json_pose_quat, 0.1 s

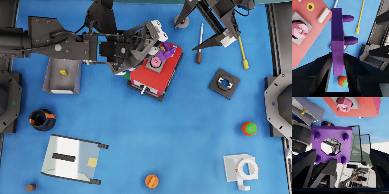R 136 -104 212, -32 63 -71, -73 -64 -25, 67. L 97 -25 211, 33 -60 -73, 31 -66 68, 13. Camera -153 3 790, 22 -1 -97, 1 -100 1
{"right": {"position": [0.136, -0.104, 0.212], "rotation": [0.257, -0.860, 0.337, 0.284], "gripper": 0.067}, "left": {"position": [0.097, -0.025, 0.211], "rotation": [0.352, 0.906, 0.211, 0.101], "gripper": 0.013}}

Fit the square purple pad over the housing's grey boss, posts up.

{"right": {"position": [0.145, -0.101, 0.221], "rotation": [0.267, -0.844, 0.361, 0.295], "gripper": 0.068}, "left": {"rotation": [0.352, 0.906, 0.212, 0.101], "gripper": 0.000}}
